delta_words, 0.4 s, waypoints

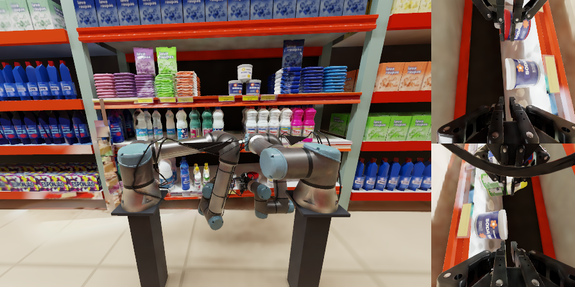R 172 548 1059, -30 20 93, 3 -98 21, 16. L 27 545 1079, 25 21 95, -4 98 -21, 15. Camera 277, -1 25 97, 100 2 0

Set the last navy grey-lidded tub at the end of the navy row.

R left 5 down 28 away 5 tipaway 0 close 1 L left 1 down 27 away 7 tipaway 0 open 1
